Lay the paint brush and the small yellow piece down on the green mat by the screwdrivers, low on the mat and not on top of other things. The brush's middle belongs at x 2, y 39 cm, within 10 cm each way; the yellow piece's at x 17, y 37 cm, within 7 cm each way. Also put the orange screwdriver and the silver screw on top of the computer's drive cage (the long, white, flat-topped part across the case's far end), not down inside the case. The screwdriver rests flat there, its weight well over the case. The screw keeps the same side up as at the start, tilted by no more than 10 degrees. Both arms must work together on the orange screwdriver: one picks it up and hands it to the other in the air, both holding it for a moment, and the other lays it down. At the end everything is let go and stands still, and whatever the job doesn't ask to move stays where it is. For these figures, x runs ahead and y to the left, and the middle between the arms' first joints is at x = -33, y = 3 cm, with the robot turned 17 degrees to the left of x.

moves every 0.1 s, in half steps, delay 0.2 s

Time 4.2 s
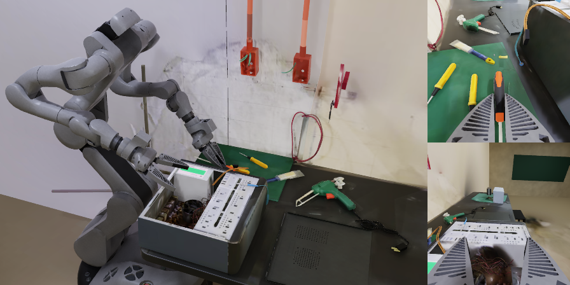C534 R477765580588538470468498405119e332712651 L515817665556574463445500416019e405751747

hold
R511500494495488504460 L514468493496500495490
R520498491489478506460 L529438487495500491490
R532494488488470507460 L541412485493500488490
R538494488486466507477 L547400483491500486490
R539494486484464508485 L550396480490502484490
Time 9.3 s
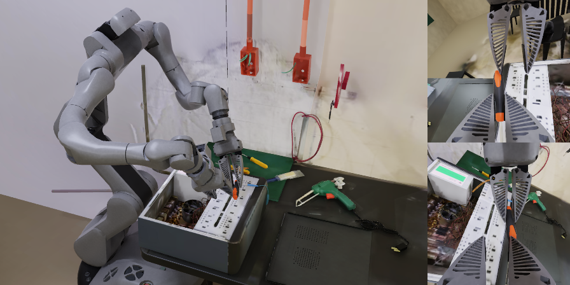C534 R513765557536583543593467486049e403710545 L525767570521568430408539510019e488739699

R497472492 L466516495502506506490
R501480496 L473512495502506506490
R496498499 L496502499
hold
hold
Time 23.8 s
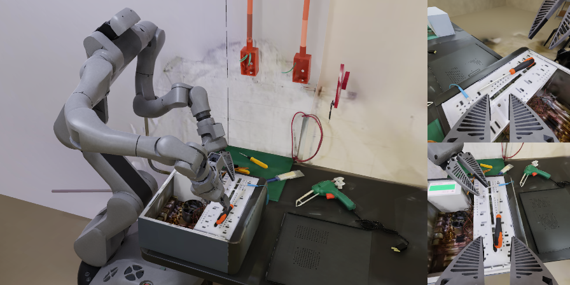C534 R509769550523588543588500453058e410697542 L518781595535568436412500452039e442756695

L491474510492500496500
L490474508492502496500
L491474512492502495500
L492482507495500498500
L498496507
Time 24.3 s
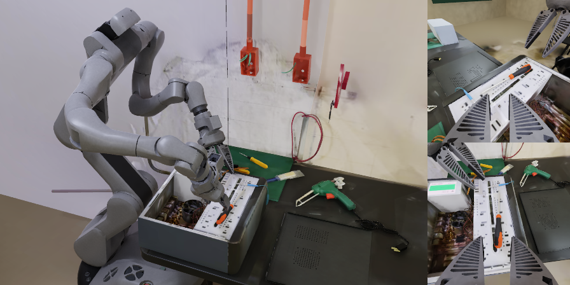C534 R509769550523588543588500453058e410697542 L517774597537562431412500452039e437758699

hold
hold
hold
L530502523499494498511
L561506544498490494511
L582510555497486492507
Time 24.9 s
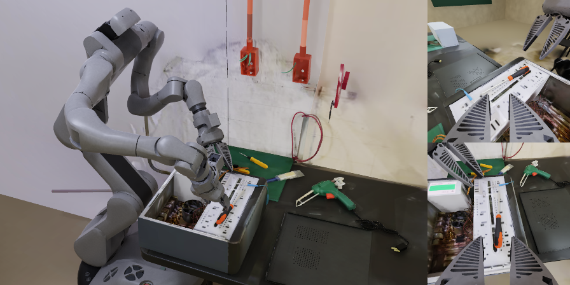C534 R509769550523588543588500453058e410697542 L517773599538561431413500451041e436758701

L590512561495486493500
L593510562495484493500e519508534
L593508562495484493500e525508533
L596518569498484494500
L592526564497484492500
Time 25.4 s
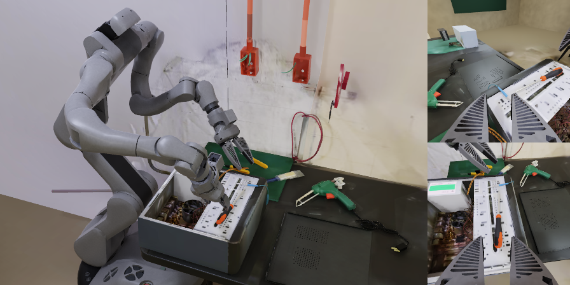C534 R509769550523588543588500453058e410697542 L539776614550557435420502440049e436760706

L575546560496486495500
L561566556495486498500e485506540
L540588551495486498500e476506551
L526606554499488498500
L506618545498490501500
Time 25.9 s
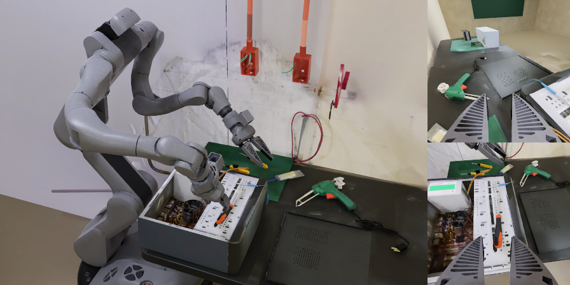C534 R509769550523588543588500453058e410697542 L560786630562552440430502429049e435761713

L496616536496492501500
L486610526497492503500e481500547
L485602523499492503500e493500551
L480580514
L471554498500498500500
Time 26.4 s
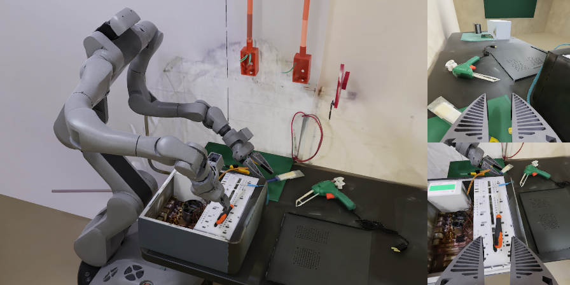C534 R509769550523588543588500453058e410697542 L562812640567550445436500423049e428761721

L466534483
L459528475498496501500e486498514
L461522476e490498519
L465526485
L478516491
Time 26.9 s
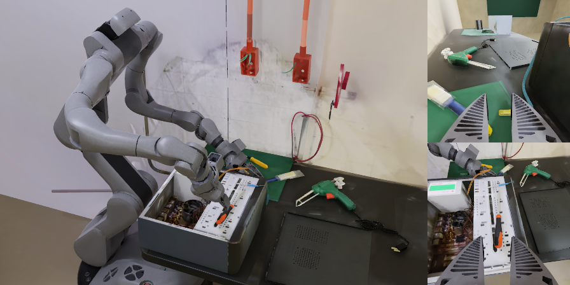C534 R509769550523588543588500453058e410697542 L555823637569550447439500421049e425761725

L490506495
hold
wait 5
L499506498
L499512498
L502510499
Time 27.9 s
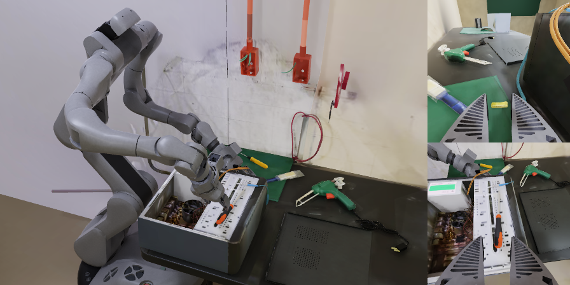C534 R509769550523588543588500453058e410697542 L551826636569550447439500421049e423760726

L504504501e514502516
L505502502e514502516
L504504505
L501502504501500502484
L501502502500500500484
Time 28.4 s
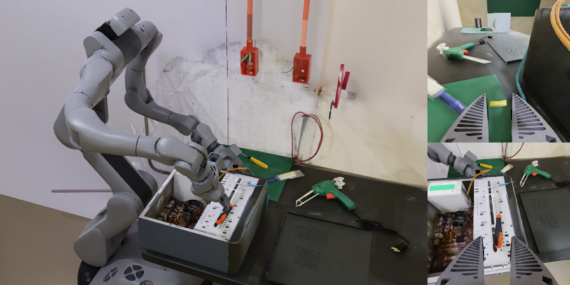C534 R509769550523588543588500453058e410697542 L551827635569550447439500421049e425760728

L501502502500500500492
hold
hold
hold
L503492509
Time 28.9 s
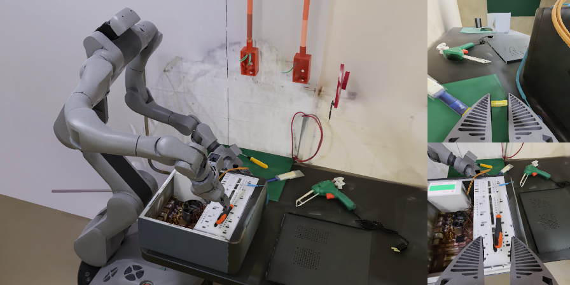C534 R509769550523588543588500453058e410697542 L551828635569550447439500421034e425760728

L506484517
L508478521
L506478521
L505478519e504498522
L502486512e505498519
L502494506
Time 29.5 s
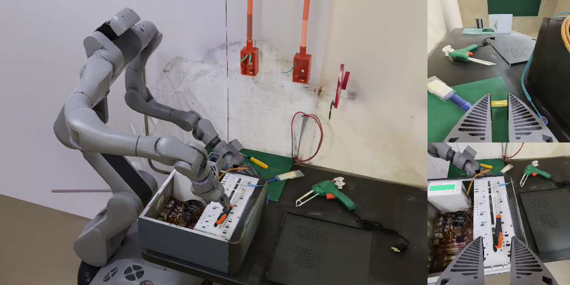C534 R509769550523588543588500453058e410697542 L553824640568550447439500421034e425760730

hold
hold
hold
hold
hold
hold
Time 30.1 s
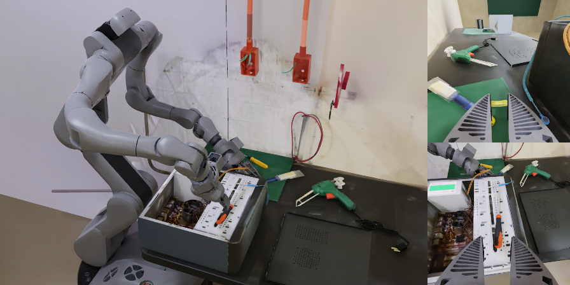C534 R509769550523588543588500453058e410697542 L553823641568550447439500421034e426760732

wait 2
L532500505
L565498510
L593496515
L603494513
L574512509
L539528503
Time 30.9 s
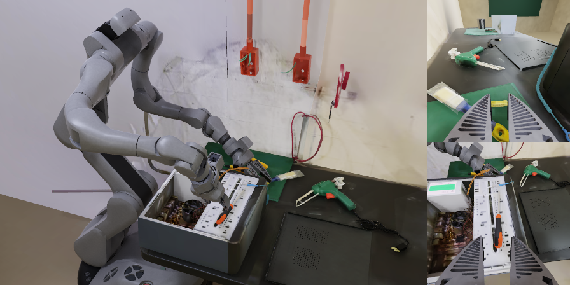C534 R509769550523588543588500453058e410697542 L566823643568550447439500421034e434761731

L515524499
L507512502
L504504501500500500513
L503502501500500500513
L503500501500498500508
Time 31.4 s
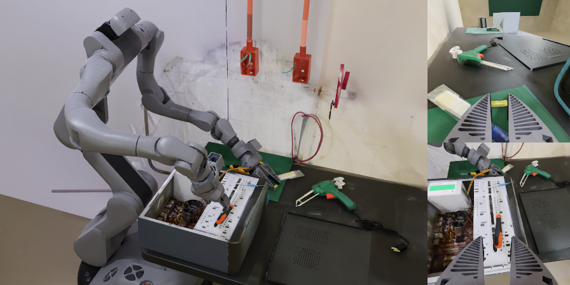C534 R509769550523588543588500453058e410697542 L573827644568550447439500421036e443761730

hold
hold
hold
hold
hold
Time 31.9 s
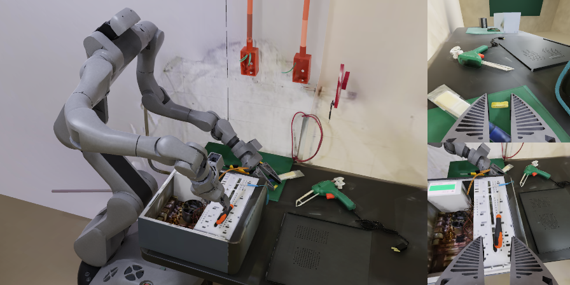C534 R509769550523588543588500453058e410697542 L573827644569550447439500420045e442761730

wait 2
L505472513502494499517
L508442523502488499517
L515448541502474499510
L518474560502464499500
L515488558501462502500
L517490553501462504500
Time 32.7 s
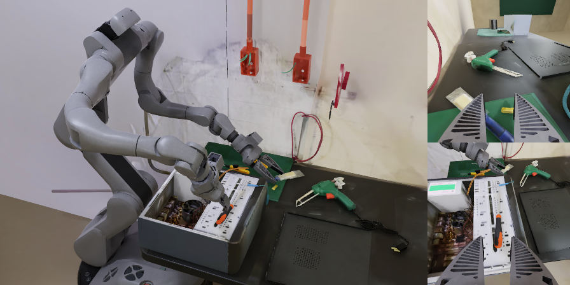C534 R509769550523588543588500453058e410697542 L576819651575551458450501413061e438761727

L517492541500460506500e501498457
L519492527499460509500e518498455
L517494511498464511500
L516496496497466514500
L514498486495466517500
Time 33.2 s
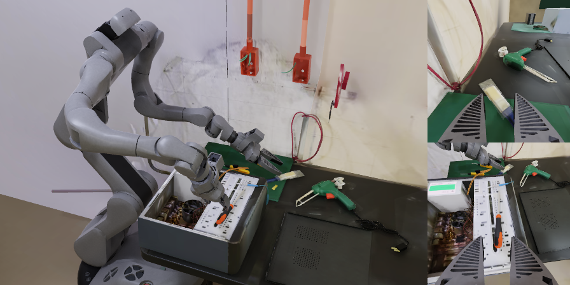C534 R509769550523588543588500453058e410697542 L579819664582556487484502401061e437761715

L517496483495464517500e561478429
L518494479495464517500e581480453
L522492484497466516500
L520502486500478511500
L519514487498486505500
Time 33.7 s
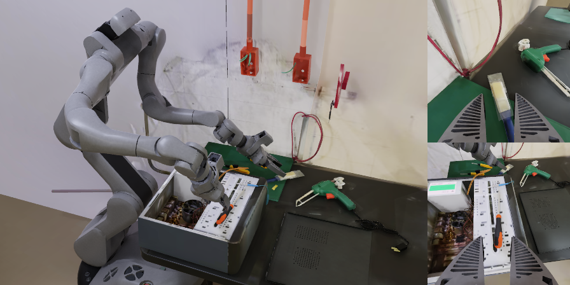C534 R509769550523588543588500453058e410697542 L581821664572569512516500401061e448757699

L510512492498492501500e529496504
L507500495e516500509
L508496504
L504496501
L504496499
